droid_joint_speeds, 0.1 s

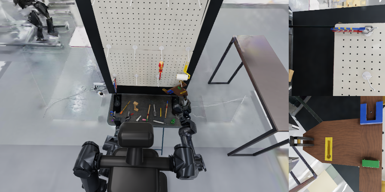R joints -1 -21 4 -87 24 12 -6, 579 -386 209, 97 -18 -14, -2 -69 73, 49. L joints 21 3 -13 -110 -1 0 12, 459 147 231, 100 -2 -5, -2 -100 2, 107. Camera -149 -43 1369, 55 1 -83, 3 -100 1

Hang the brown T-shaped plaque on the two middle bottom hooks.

[0.00, 0.00, 0.00, 0.00, 0.00, 0.00, 0.00, 0.55, 0.00, 0.00, 0.00, 0.00, 0.00, 0.00, 0.00, 0.00]
